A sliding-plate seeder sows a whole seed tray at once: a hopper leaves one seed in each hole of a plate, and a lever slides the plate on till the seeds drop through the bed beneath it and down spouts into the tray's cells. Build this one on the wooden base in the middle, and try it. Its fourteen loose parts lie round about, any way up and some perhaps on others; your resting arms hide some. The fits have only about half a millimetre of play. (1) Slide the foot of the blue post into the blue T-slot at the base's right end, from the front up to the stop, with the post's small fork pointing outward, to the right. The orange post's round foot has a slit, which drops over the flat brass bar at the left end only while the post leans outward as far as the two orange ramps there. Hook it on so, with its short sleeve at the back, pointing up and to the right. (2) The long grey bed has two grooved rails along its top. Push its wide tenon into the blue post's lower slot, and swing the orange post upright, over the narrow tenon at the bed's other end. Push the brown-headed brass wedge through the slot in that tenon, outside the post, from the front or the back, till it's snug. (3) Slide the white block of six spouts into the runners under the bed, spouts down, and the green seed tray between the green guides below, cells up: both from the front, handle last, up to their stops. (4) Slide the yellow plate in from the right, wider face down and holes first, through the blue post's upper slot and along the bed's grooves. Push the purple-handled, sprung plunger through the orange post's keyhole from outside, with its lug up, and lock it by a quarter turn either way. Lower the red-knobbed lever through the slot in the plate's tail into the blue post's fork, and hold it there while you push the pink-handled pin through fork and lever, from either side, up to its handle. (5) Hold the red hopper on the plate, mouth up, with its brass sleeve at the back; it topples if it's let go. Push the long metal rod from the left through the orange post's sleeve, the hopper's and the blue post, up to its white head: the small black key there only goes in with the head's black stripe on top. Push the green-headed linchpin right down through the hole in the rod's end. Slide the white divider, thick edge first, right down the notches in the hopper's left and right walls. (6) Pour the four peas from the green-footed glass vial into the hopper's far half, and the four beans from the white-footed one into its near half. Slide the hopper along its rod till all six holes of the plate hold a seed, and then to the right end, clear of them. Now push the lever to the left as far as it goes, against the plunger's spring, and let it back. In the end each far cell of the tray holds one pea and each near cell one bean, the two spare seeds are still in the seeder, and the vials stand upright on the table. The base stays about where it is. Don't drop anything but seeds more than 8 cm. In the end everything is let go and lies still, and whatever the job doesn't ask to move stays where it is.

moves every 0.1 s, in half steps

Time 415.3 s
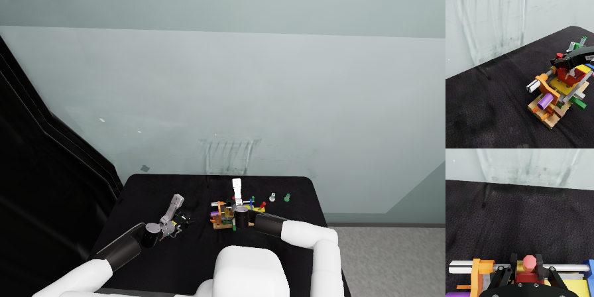C546 R520765414491565576599501511025e597703333 L464757382546562564581500442000e388687280

hold
hold
hold
hold
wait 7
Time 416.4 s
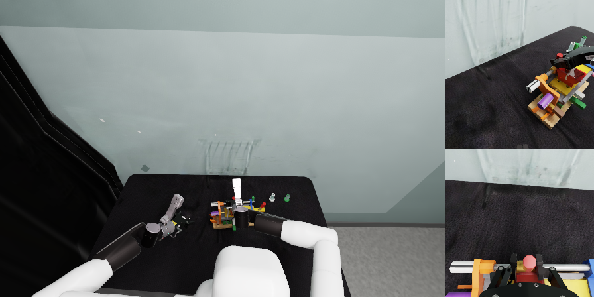C546 R519764414490565576599502511025e597704333 L464757382546562564581500442000e388687280

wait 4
R490500499
R480500498
R482500498
R486502499
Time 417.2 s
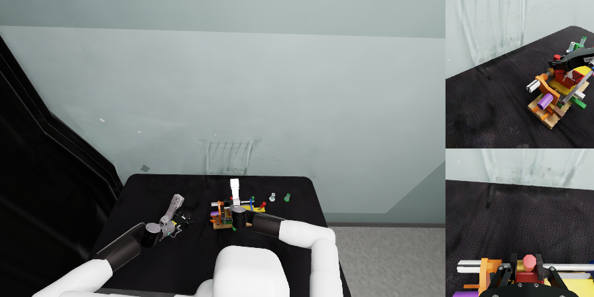C546 R517764414490564576599502511025e595704334 L464757382546562564581500442000e388687280

R488502501
R484500500
R488500499
R488502499
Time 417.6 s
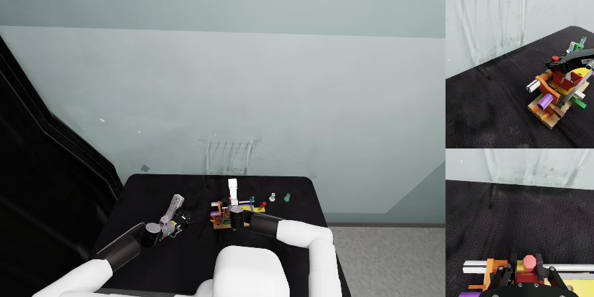C546 R514764414490564576599502511025e593704335 L464757382546562564581500442000e388687280

R488502499
R486502497e487490507
R490502499e491488507
R496498502
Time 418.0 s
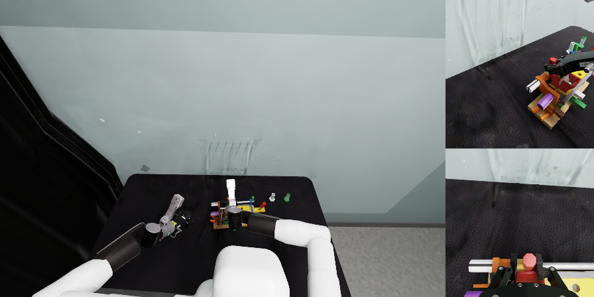C546 R512765413490565576599502511025e592703335 L464757382546562564581500442000e388687280

hold
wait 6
R510500501
R522500502
R530500503
